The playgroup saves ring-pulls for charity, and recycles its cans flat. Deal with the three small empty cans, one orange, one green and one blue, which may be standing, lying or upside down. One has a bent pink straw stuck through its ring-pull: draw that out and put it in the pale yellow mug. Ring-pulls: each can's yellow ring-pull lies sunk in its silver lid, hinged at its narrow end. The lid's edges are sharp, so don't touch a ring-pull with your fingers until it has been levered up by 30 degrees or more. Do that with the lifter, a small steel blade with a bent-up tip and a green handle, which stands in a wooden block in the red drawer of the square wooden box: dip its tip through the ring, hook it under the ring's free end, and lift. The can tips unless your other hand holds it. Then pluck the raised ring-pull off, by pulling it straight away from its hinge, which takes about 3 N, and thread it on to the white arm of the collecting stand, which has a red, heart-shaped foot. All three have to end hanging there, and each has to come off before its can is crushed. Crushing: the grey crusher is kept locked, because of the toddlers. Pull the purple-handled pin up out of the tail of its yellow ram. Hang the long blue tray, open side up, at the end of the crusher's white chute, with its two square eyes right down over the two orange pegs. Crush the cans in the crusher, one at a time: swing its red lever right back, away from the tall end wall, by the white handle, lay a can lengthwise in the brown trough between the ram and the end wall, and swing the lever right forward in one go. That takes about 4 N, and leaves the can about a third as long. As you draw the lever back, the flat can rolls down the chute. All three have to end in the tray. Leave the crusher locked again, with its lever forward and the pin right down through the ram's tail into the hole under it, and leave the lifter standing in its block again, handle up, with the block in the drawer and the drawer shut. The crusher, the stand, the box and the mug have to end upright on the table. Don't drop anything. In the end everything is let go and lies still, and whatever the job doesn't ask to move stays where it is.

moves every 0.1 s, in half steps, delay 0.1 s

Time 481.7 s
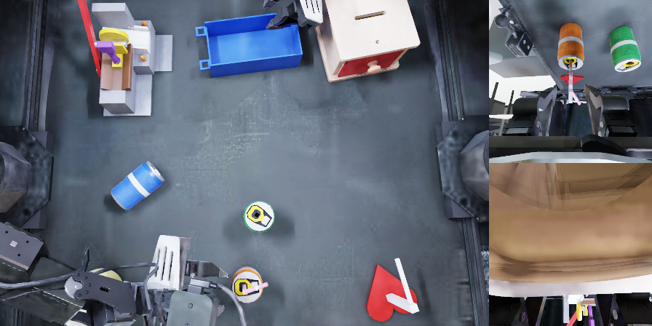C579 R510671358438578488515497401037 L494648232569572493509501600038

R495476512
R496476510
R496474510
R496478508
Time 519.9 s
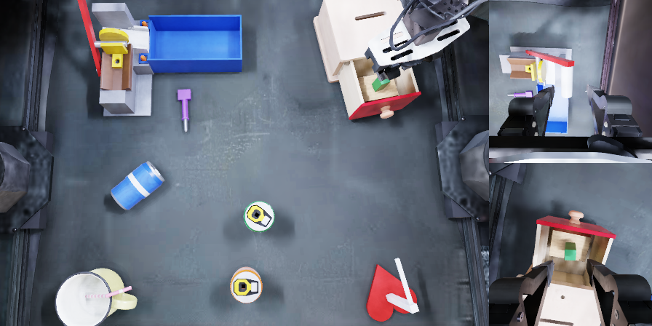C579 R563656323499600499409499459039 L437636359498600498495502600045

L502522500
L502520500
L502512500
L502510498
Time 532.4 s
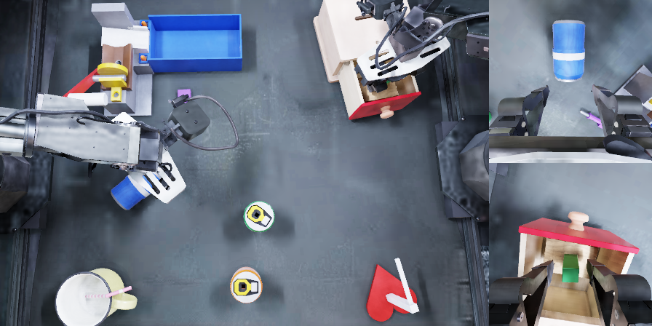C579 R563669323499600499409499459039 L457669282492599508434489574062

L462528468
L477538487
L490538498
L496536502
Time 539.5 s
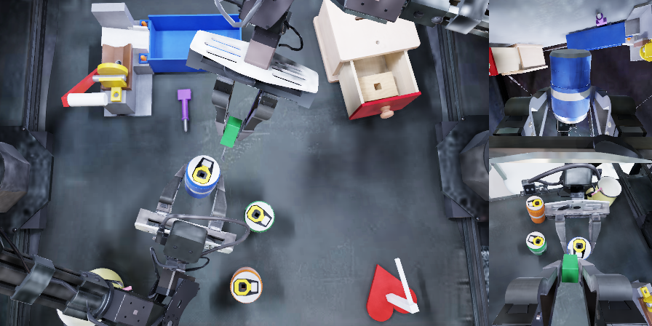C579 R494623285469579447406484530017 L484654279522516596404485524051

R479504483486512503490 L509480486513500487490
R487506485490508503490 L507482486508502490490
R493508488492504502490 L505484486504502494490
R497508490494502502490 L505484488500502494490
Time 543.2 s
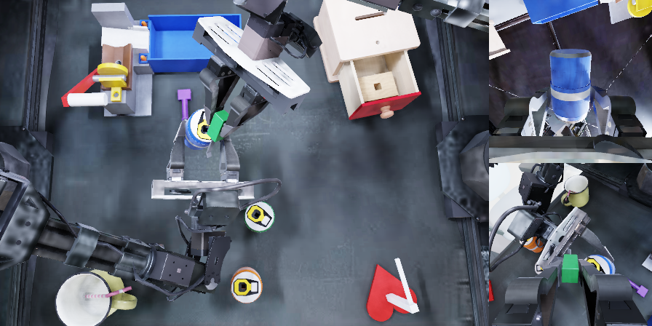C579 R492619288465576446435522573017 L484642296499493600405470497051

R506470542487536475490 L502512504
R506478540487536475490 L502508504
R504486538487536473490 L502504506
R502500534485536473490 L500502504
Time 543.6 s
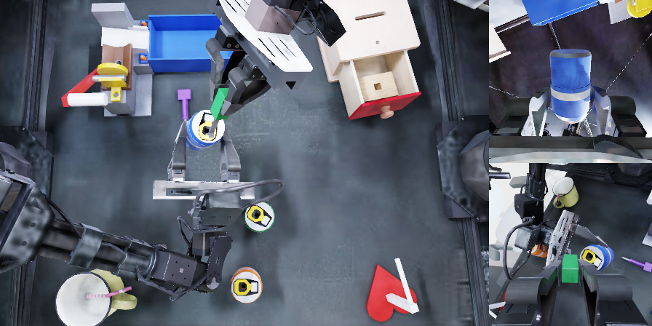C579 R494613293464577447456536582017 L484643296499493600405468497051

R500510534485536473490
R498526530487534473490
R497534524489530475490
R495534520491524482490
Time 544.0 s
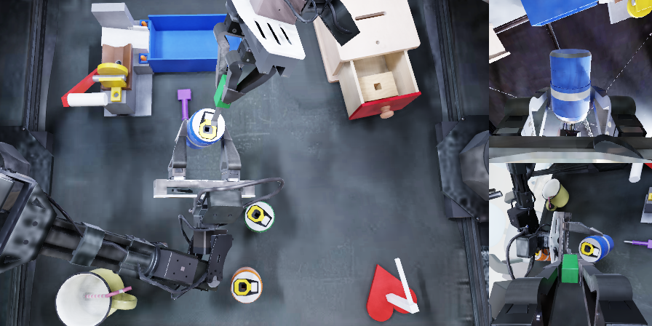C579 R494613296465578448476546586017 L484643296499493600405468497051

R495534516493516488490
R495536516495510490490
R495536514497508490490
R495536516496508492490
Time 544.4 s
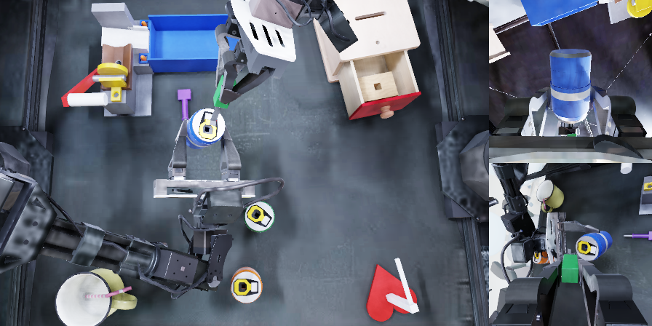C579 R494615297465578449483548586017 L484643296499493600405468497051

R495538514496508492490
R495534512496506492490
R498528510496506492490
R498524510496504492490
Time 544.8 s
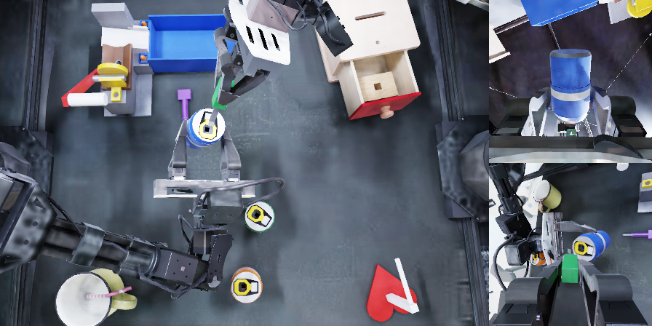C579 R493618297464578449485549586017 L484643296499493600405468497051

R499522512496504494490
R499520510496504494490
R499520510498504494490
R500516508498504494490
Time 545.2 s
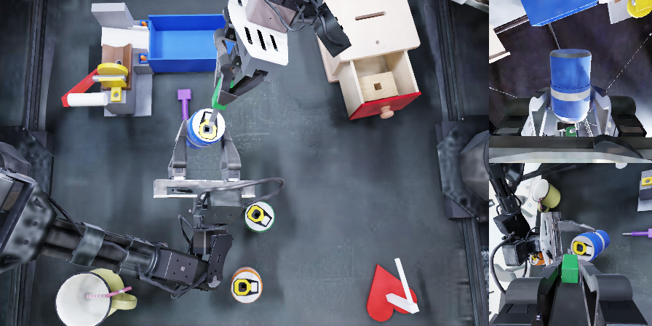C579 R493619298465579449487550586017 L484643296499493600405468497051

R500510506
R500504504
hold
hold
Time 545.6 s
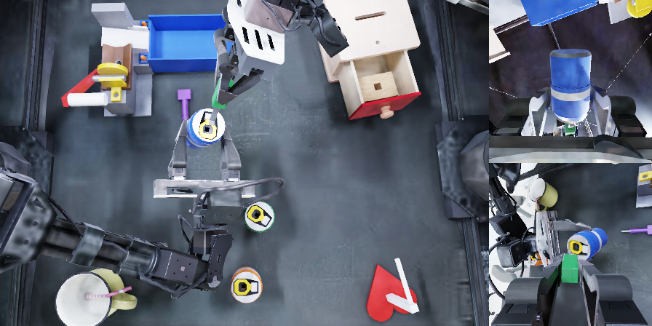C579 R493621298466579449489551586017 L484643296499493600405468497051

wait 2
R498504498
R496510500498500498490
R496510498
R496512498
R494512500498500500490
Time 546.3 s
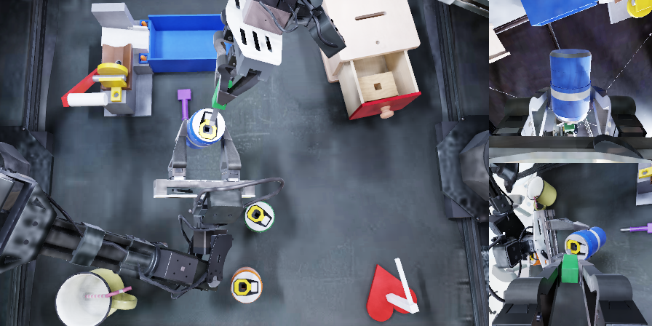C579 R492622299467579449490551585017 L484643296499493600405468497051

R494512498
R494516500
R494516500498498500490
R494514500
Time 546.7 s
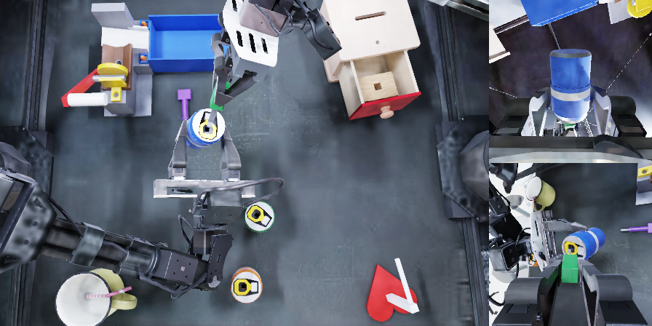C579 R491625299467579448491552585017 L484643296499493600405468497051

R496516500
R496514500498496500490
R496514500
R496514500
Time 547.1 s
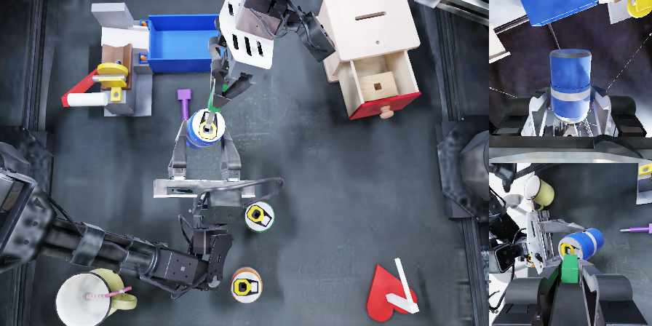C579 R490627299468579447490553584017 L484643296499493600405467496051

R496512502
R500500500500500500490
R500500500
hold
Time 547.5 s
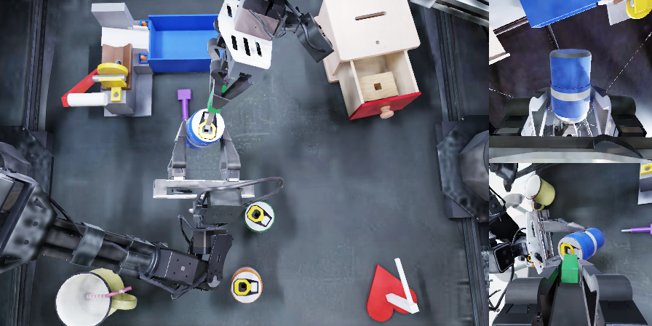C579 R490628299468578446490554584017 L484643296498493600406467496051

hold
R498504498498498500490
R496508498
R494512494496496500490
R494512496
R494510494496496502490
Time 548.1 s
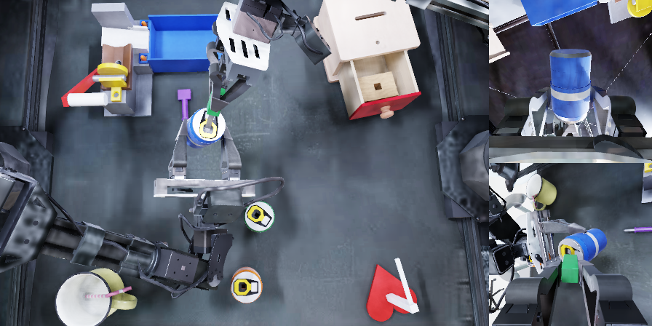C579 R490629298469577444490556582017 L484643297499492600405468496051

R495510488494494502490
R497508490494496502490
R499506490
R500500492
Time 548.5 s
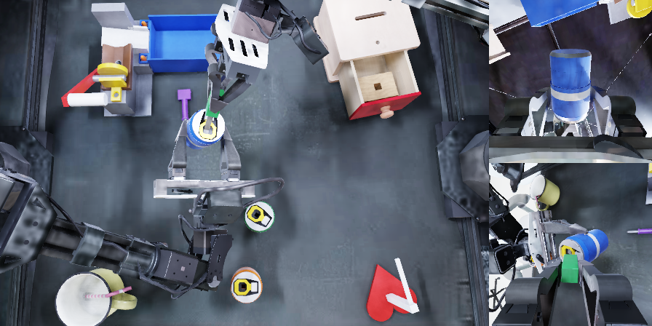C579 R489629298469575442488558581017 L484643296499493600406467497051

R502496492
R504490492
R504486492
R506482492
R506480494502500502490
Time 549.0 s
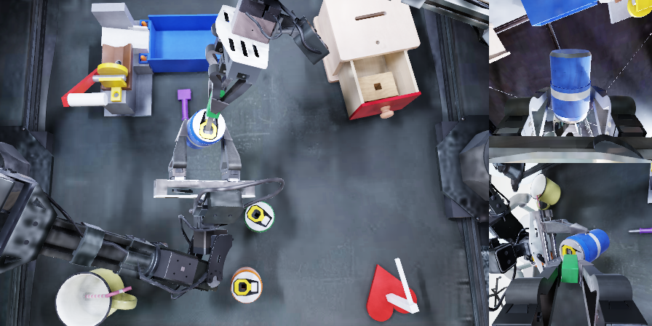C579 R490629298470575441489559580017 L484643296499492600405468497051

R504478494
R502480494
R502480494
R502480494
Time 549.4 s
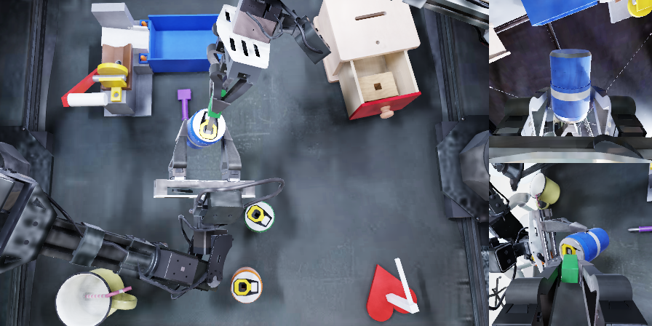C579 R490629298470575442489558581017 L484643296499492600405468497051

R502480492
R502480492
R502486494
R500494494
R500496494
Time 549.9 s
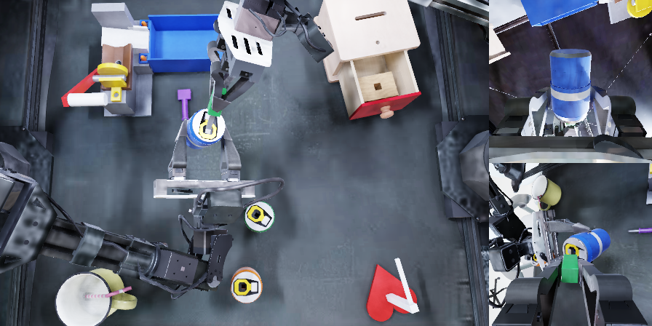C579 R490627298469575442488557581017 L484643296499493600406467497051

R500500496
hold
hold
hold
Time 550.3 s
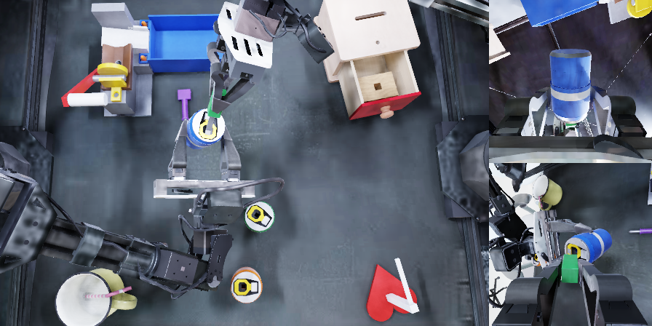C579 R490626297469575442488557581017 L484643296499493600406467497051

R502500504504500500490
R501502510508502498490
R501506512506502498490
R498512508
R496512506
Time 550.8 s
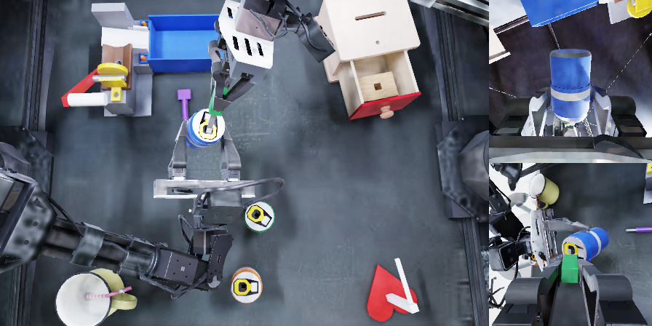C579 R491627298469577444489555583017 L484643296499493600406467497051

R496514506
R498514504
R498514504
R498516502498498498490
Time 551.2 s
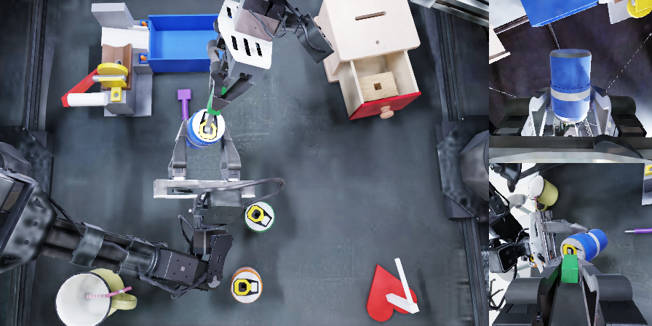C579 R490627298468577445489555583017 L484643296499493600406467497051

R498518500
R496520498496496498490
R496520498496496498490
R496518494494496498490
R496514492492496498490
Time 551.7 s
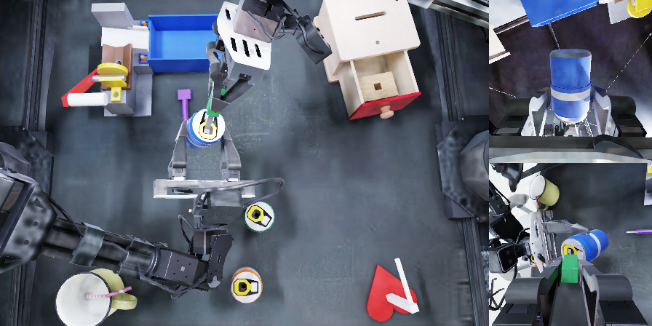C579 R490628298468576443488556582017 L484643296499493600406467497051

R496514494494496498490
R496514496494496498490
R496512496
R496512496
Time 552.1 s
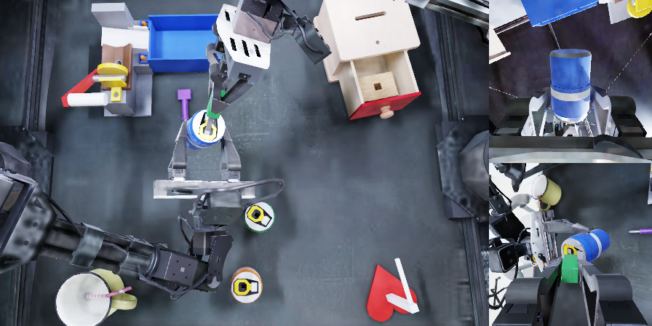C579 R490628297469575441488558580017 L484643296499493600405467497051

R496510496
R496506496
R498506502
R500502504
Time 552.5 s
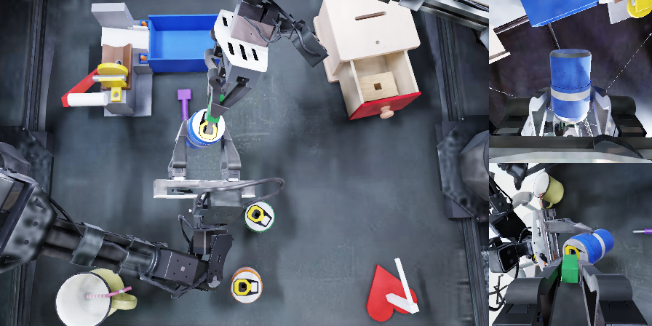C579 R490629296471574440487560579017 L484643296499493600406467497051

hold
R500500504
R500500504
hold
R500502504
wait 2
R502494500
R504490500502502502490
R506486500
R506480500
R508482500
R506484500
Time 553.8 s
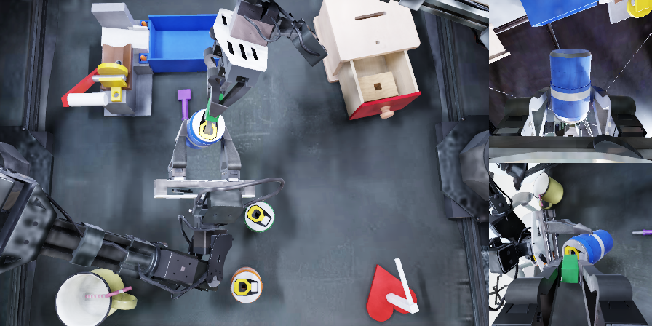C579 R490629296471574440486559580017 L484643296499493600406467497051

R504484500
R506486500
R504486500
R504484500
R504490500
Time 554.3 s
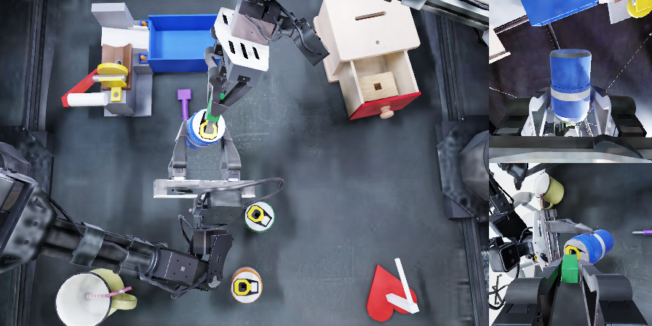C579 R490628296470575440486559580017 L484643296499492600405468497051

R504492500
R502496500
hold
hold
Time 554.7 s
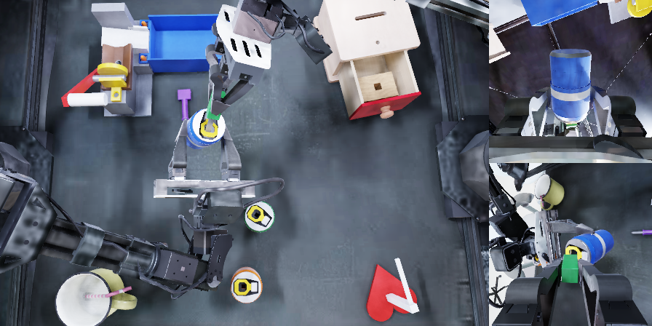C579 R490627296470575441487558580017 L484643296499492600405468497051

hold
R502500498500502498490
R502496500
R504494500504500500490
R504492502
R504492502504500500490
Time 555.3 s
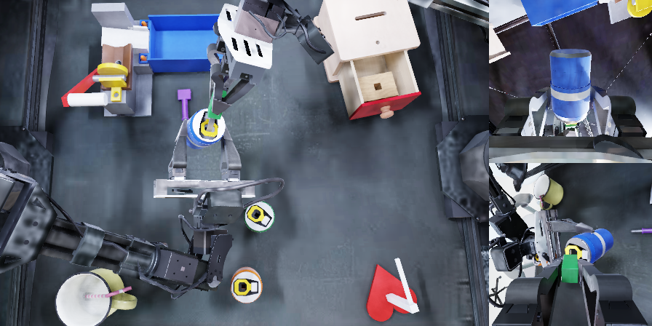C579 R491626297469575442488558581017 L484643296499493600405468497051

R504494502
R504490502504502500490
R504490502
R504492504506502500490
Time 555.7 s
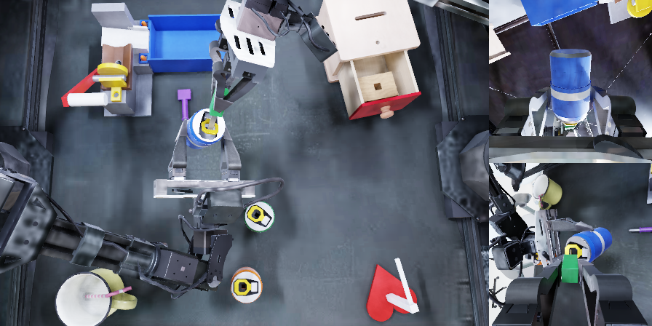C579 R491625297469576443488556582017 L484643296499493600405468497051

R504492504
R504492504504502500490
R502494504504502500490
R502496502
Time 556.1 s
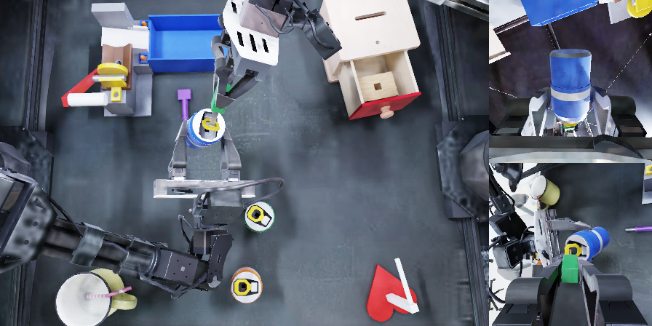C579 R492624298468578445489554583017 L484643296499493600405467497051

hold
hold
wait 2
R500500506506500500490
R501498510508502500490
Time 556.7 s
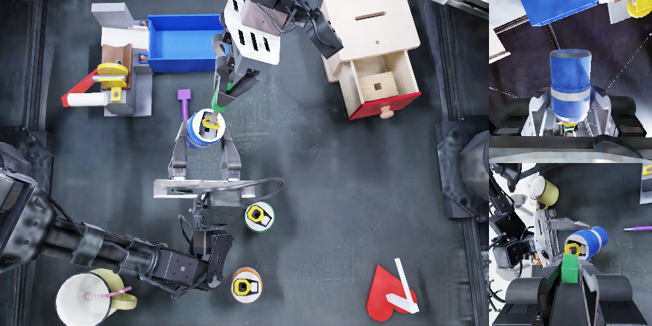C579 R492623299468578447490553584017 L484643296499493600406467496051

R503494516510504501490
R503494518512506501490
R507486522514506501490
R511478527514506501490
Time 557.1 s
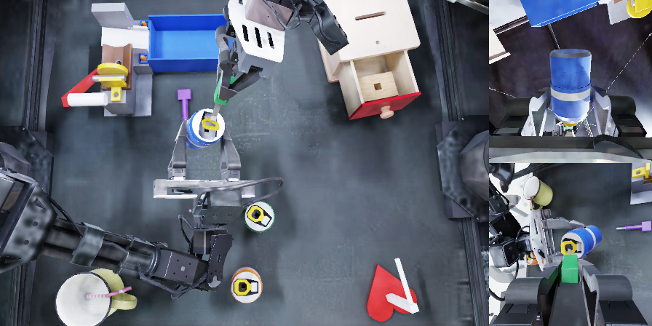C579 R493621301466581453492547588017 L484643296499493600406467496051

R513474527512498501490
R515468529512490503490
R517478525514478503490
R519490519518468505490
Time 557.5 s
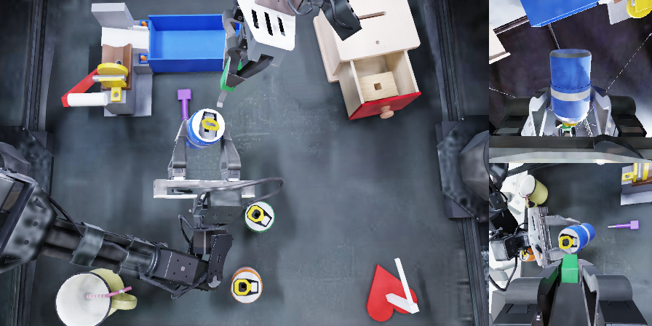C579 R496617304467584457489542590017 L484643296499493600406467496051

R525504515520460503490
R531512514520460503490
R541516518520460503490
R551516521520460503490
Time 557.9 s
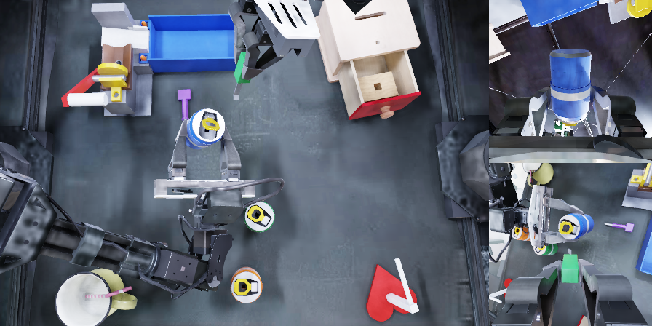C579 R501616306474588459466531589017 L484643296499493600406467497051

R563520523520460501490
R567522523520460501490
R575526524520460501490
R579530524520460501490
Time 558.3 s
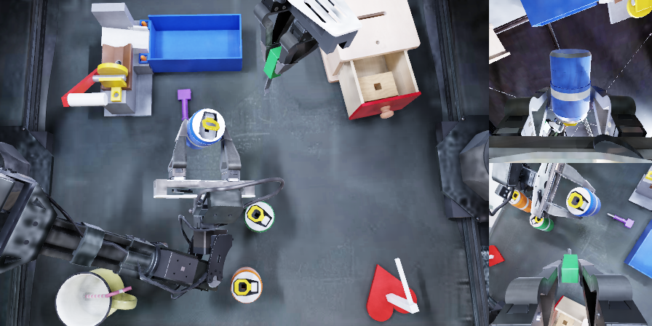C579 R512618309481591464444520580017 L484643296499493600406467497051

R581532524520462501490
R579534526520462501490
R553528521514474499490
R555530521514476499490
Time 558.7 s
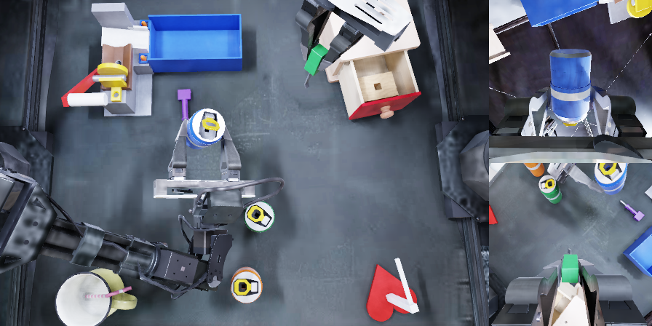C579 R526622312487595471425509565017 L484643296499493600406467497051

R563536523516470501490
R551530521512476501490
R553534523512474499490
R563540521516468499490
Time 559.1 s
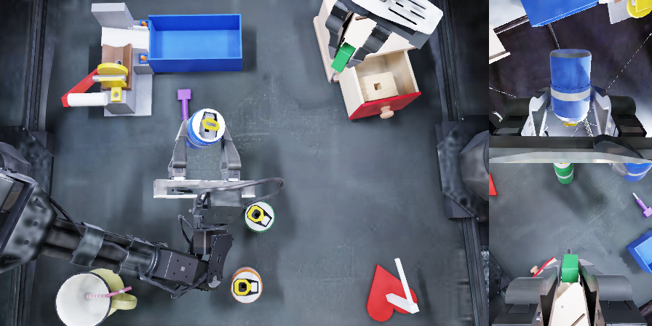C579 R536625314489597477415503553017 L484643296499493600406467497051

R551536521512476499490
R551540521514474499490
R561548523516468499490
R547538518512474499490
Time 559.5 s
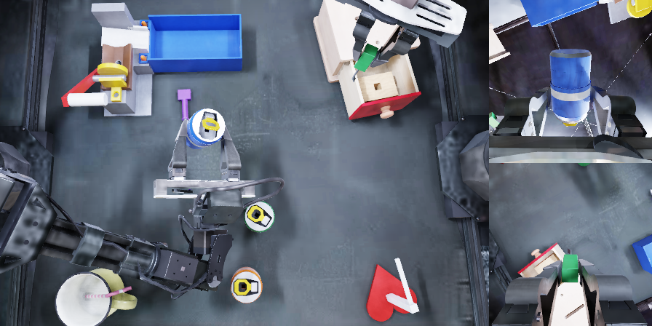C579 R545629316490598483408498539017 L484643296499493600406467497051

R547542520512474499490
R553552521516466499490
R559562523520460499490
R557566523520460497490
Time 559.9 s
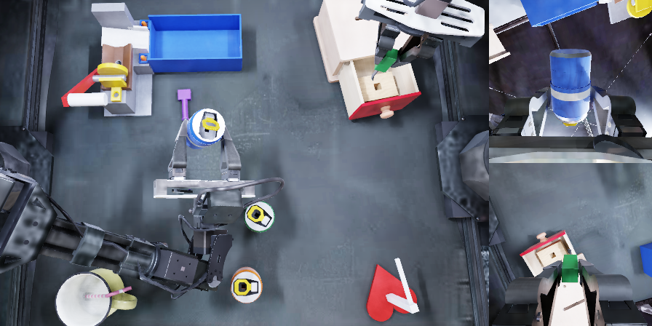C579 R555636319490599492402492517017 L484643296499493600406467497051

R547568520520460497490
R537568518518460499490
R523552513512474499490
R515548511510478497490
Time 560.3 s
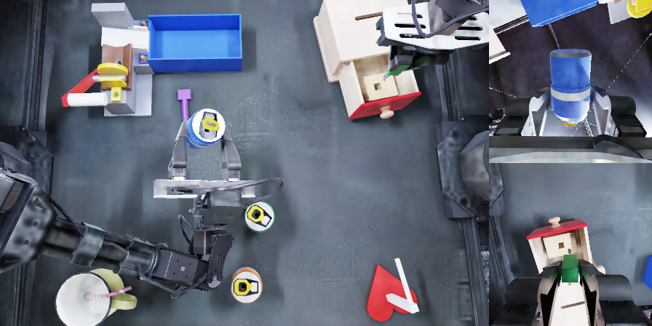C579 R562645321489599500401489495017 L484643296499493600406467497051

R511550511508478496490
R510548508508478496490
R508542508506484496490
R504536506504488494490
